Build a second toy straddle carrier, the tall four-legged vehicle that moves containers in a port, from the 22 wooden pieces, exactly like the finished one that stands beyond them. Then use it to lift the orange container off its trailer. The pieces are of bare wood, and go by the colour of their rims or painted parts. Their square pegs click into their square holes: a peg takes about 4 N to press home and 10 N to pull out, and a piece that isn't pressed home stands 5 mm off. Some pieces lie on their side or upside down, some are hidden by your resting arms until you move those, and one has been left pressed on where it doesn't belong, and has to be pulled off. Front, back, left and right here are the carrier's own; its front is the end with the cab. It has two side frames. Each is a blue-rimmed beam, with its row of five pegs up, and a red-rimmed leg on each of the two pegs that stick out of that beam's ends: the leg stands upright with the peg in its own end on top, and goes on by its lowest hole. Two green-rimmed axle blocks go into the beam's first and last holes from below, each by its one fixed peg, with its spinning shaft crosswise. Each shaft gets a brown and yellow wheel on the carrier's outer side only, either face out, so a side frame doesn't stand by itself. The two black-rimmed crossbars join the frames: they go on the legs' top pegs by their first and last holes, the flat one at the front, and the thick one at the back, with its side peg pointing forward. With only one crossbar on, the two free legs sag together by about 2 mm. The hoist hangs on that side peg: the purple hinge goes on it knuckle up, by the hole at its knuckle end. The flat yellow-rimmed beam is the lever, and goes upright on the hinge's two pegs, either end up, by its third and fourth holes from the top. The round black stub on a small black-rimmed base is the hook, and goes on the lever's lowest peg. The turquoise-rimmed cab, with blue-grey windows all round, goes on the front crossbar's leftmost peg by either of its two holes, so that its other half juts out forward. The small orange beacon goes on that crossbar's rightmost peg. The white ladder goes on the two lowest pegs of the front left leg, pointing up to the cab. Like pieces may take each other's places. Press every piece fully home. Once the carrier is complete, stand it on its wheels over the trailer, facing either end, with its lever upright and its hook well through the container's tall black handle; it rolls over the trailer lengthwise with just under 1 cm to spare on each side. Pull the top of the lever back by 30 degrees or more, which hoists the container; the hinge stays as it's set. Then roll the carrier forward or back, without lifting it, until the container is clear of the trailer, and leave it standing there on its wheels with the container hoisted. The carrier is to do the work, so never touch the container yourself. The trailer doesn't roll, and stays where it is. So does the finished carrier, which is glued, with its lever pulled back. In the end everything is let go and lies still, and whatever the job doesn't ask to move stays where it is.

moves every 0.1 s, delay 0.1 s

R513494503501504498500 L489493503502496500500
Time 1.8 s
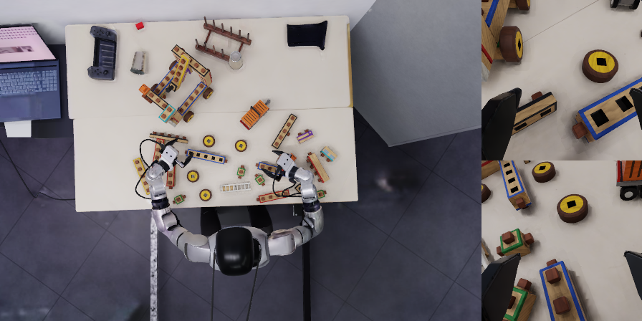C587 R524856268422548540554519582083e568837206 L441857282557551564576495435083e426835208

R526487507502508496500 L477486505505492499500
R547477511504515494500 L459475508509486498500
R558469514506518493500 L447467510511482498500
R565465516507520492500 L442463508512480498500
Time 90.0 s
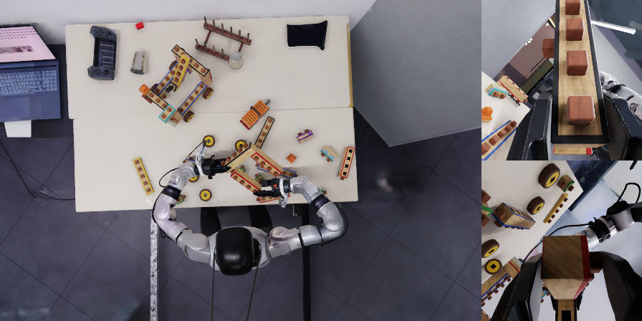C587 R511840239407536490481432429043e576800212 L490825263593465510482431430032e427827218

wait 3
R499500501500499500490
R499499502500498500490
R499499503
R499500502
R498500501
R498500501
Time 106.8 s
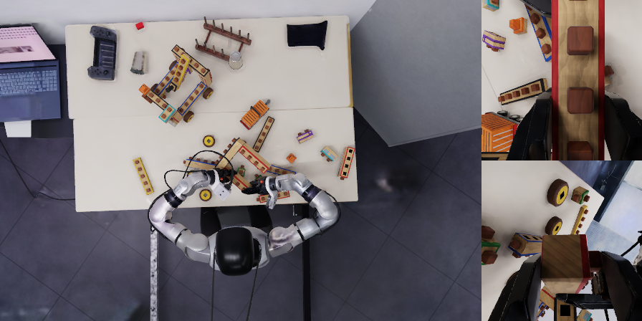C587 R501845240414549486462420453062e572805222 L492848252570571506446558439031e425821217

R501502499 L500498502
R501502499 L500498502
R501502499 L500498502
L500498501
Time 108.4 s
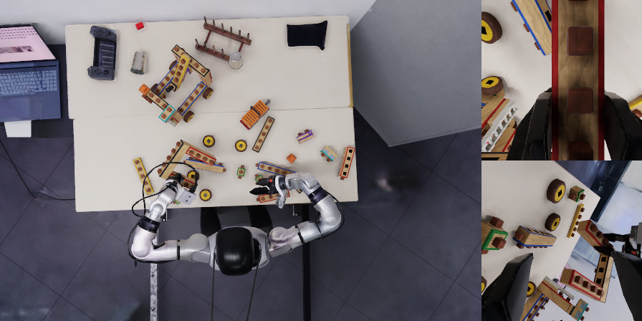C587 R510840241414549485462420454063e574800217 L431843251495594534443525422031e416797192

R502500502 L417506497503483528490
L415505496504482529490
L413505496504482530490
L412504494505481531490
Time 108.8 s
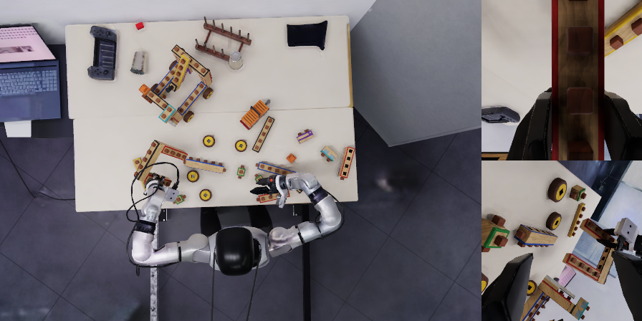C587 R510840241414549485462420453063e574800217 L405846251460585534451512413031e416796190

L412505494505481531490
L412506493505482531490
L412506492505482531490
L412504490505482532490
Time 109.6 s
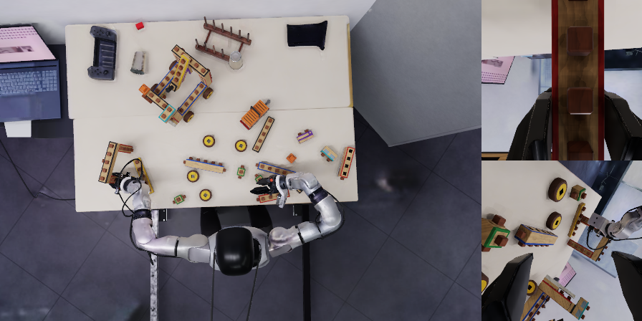C587 R510840241414549485462420453063e574800217 L365857251418553524474504403032e415812198

L489503490498497505490
L492504490497498503490
L493504490496498503490
L494503490496498503490
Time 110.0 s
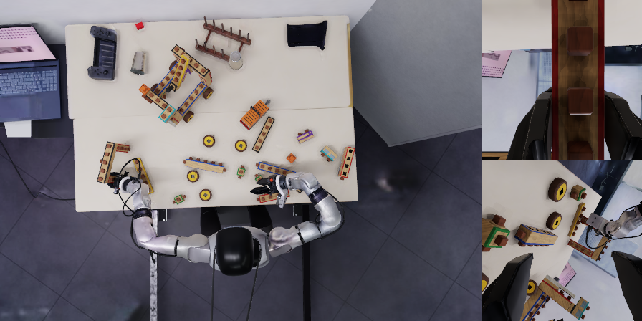C587 R510840241414549485462420453063e574800217 L364857251417550524475505403032e415814199

L494503490496498502490
L495503490496498502490
L495504490496498502490
L495503490496498502490
L495503491496498502490
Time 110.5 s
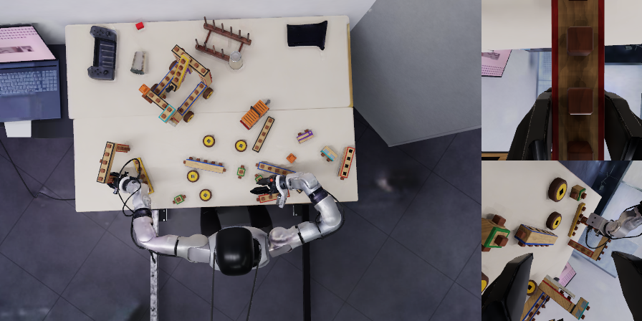C587 R510840241414549485462420453063e574800217 L363857251417550524475504403032e415814199

L497503492497499501490
L497503493497499501490
L499503494
L499502496
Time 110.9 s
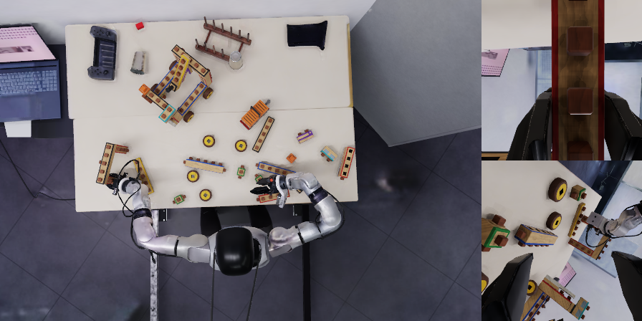C587 R510840241414549485462420453063e574800217 L362857250416549523475502403032e415814199

L499503496
L499502496
L499502496
L500502496
L499502496
L499502496
L500502497
L500502497
L500502497
L500502497
L500502498
L500502499
hold
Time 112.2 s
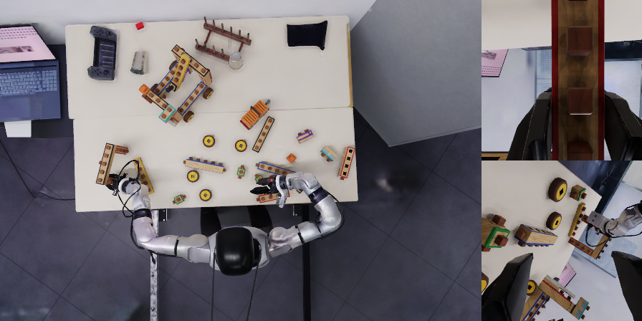C587 R510840241414549485462420453063e574800217 L362857249415549522475502403032e415814199

hold
L500501499500499499521
L500501499500499500521
L500501500500500500517
L499492508505501501500
L499491508505501501500
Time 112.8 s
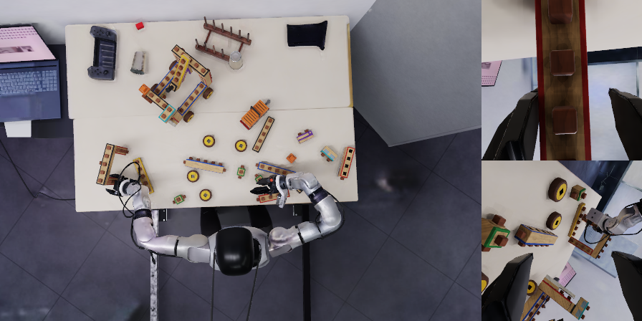C587 R510840241414549485462420453063e574800217 L362860247416551519477498403051e415814199

L499492506504501501500
L500495504
R506504505498505496489 L506493501
R513509510495511491489 L512491499
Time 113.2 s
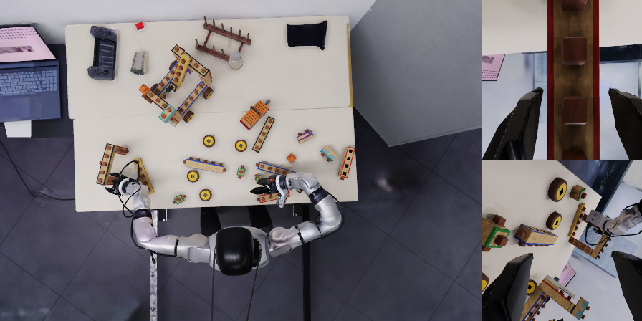C587 R511840241415551486460421454059e574800217 L362858248416550521476501403051e415813198

R523515517490521484493 L520490497
R530519521487526480500 L524490495
R534520523485529478500 L521492496
R535521523484530478500 L517496497
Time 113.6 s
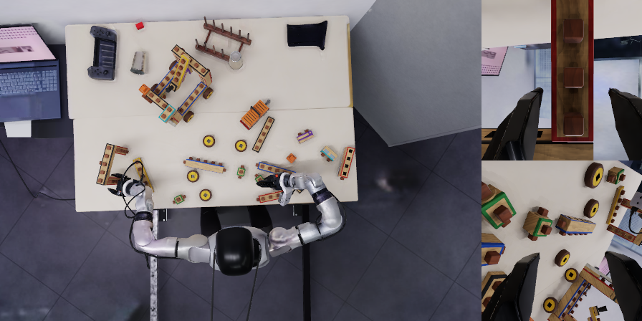C587 R520846249427569502433430477052e574798216 L369853247415549521476501403051e414810196

R535522523484531477500 L510499499
R535522523484531477500 L505500499
R535522523485531478500 L502501499
R535522523485531478500
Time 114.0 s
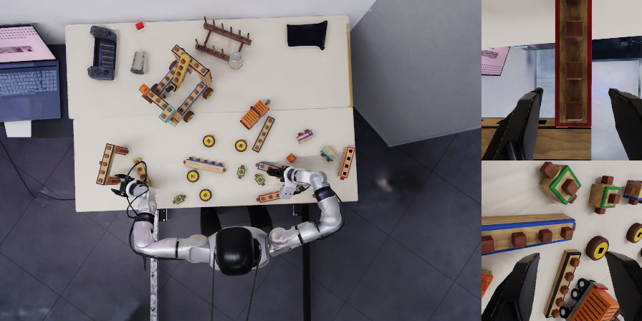C587 R534854259457589512413455520052e572798219 L371853247416549522476501403051e414808195

R536522523485532477500
R536522523485532477500
R535519520486529479500
R532517518488527481500
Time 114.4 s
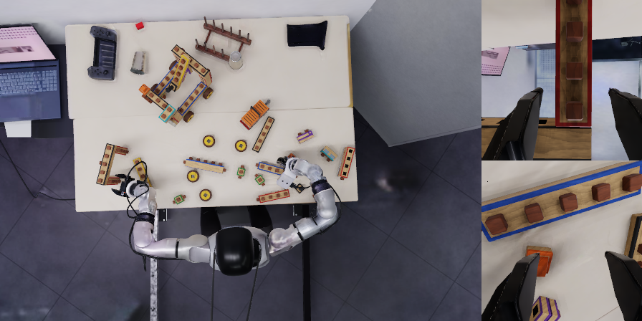C587 R544861267483598507416482552052e569800224 L371853246416549521476501403051e414808195

R525512514491520485500
R519508510493515488500
R512503505496509494500
R506501503499504497500
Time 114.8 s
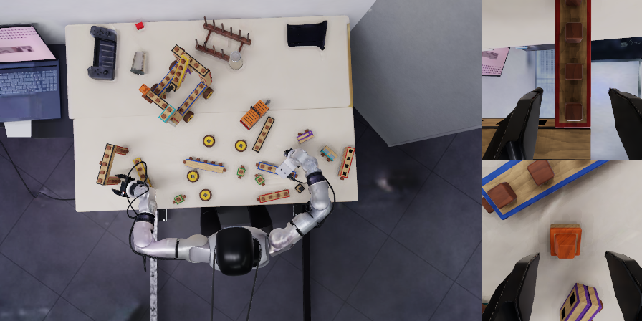C587 R550865271498600500427499568052e565803230 L371853246416550521476501403051e414808195

R502500501
hold
hold
R502503500
R502506500500500498500
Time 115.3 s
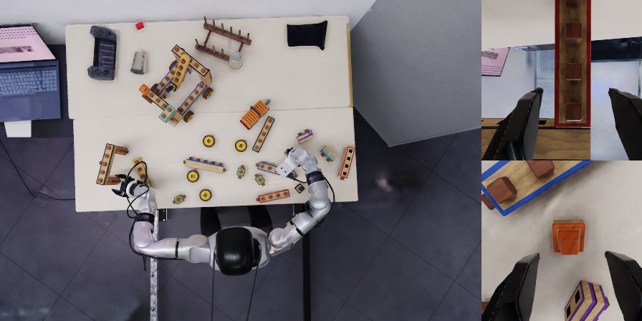C587 R551865271499600500427499569052e565803230 L371853246416550521476501403051e414808195

R502514501
R501522500
R502523500
R503520501
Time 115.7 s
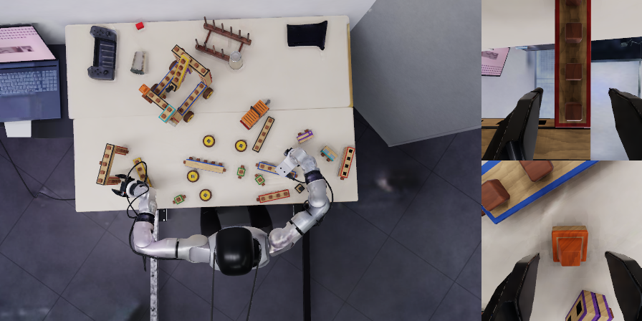C587 R551872271500600500427500569052e564806231 L371853246416550521476501403051e414808195

R503515501
R502512500
R501507500500500499460
R501504499500500499460
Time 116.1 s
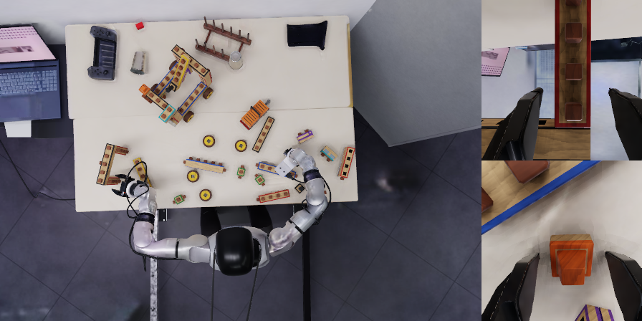C587 R551875271500600500427500569039e563808232 L371853246416550521476501403051e414808195

R501502499500500499462
R501502499499500500470
R501502499499500500470
R502502499499500499470
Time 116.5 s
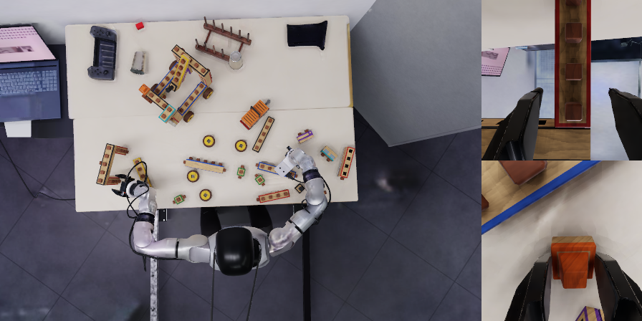C587 R551875271500600500427499568031e563808232 L371853246416550521476501403051e414808195

R502502499
R501502499
R501501499
hold
hold
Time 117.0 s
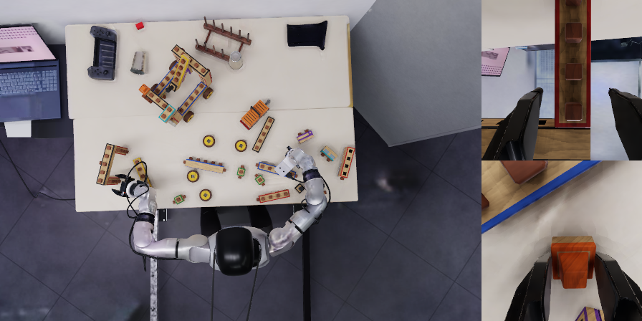C587 R551875271500600500427500569031e563807232 L371853246416550521476501403051e414808195

R501501499
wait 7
R500495499
R501489499
R498480501
R492472505501498501490
R473474517504493501490
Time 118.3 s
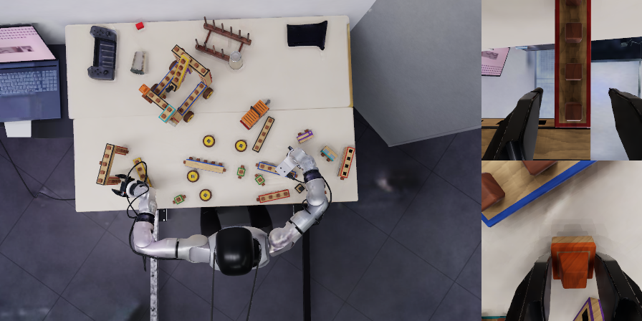C587 R551870271503600500427502569031e562806233 L371853246416550521476501403051e414808195

R458478528505488500490
R446483530504486500490
R446483528503486500490
R444486518500487501490
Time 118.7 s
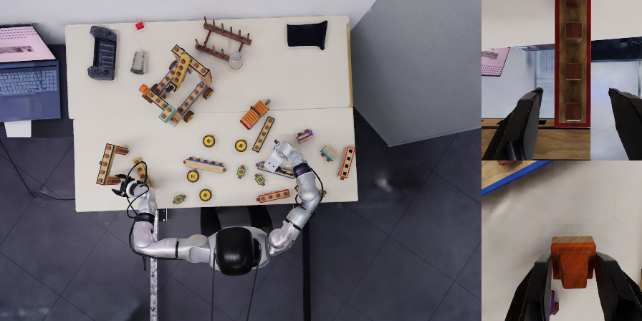C587 R534865280503600504417500556031e552806239 L371853246416550521476501403051e414808195

R442488511498488502490
R454495503497492502490
R467500500497494502490
R485502500498498502490
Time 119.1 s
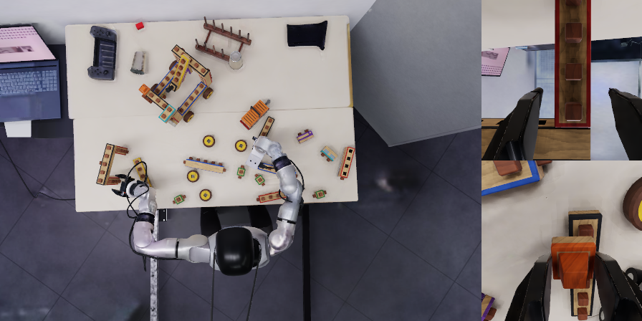C587 R516865281502600500411502545031e539808243 L371853246416550521476501403051e414808195

R493503502
R498501502
R497499501
R497497501
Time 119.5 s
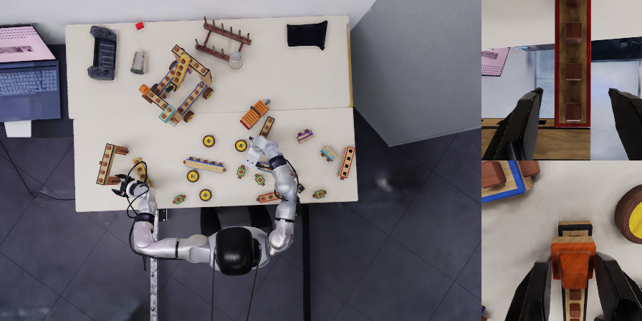C587 R515866281501600499411502545031e536809244 L371853246416550521476501403051e414808195

R498497501
R498497501
R498497501
R498497501
R498497501
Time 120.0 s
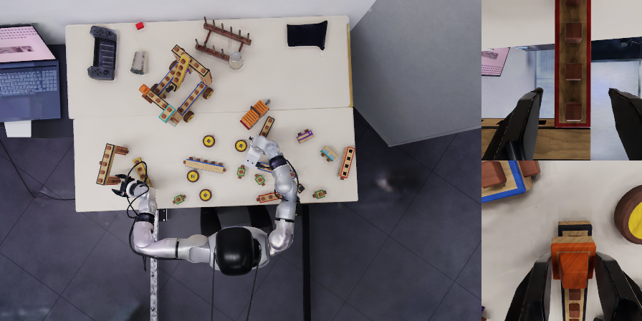C587 R515866281501600499410502544031e536809244 L371853246416550521476501403051e414808195

R498498501
R498498501
hold
hold
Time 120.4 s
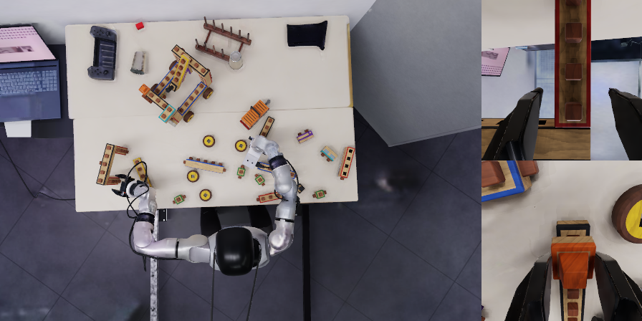C587 R515866281500600499410501544031e536809244 L371853246416550521476501403051e414808195

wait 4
R500502499
R499503498501499501490
R499505498
R501506499
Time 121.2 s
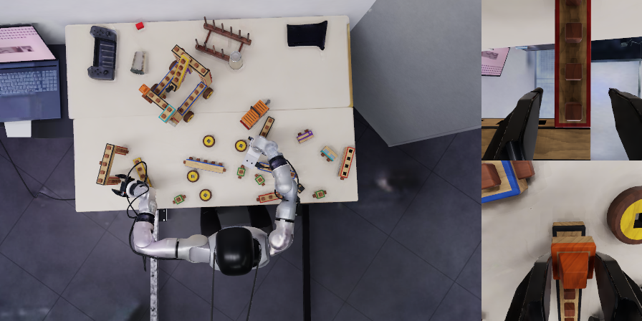C587 R513866281498600500410498543031e536809244 L371853246416550521476501403051e414808195

R504506499
R504504499
R504505499
R504505499
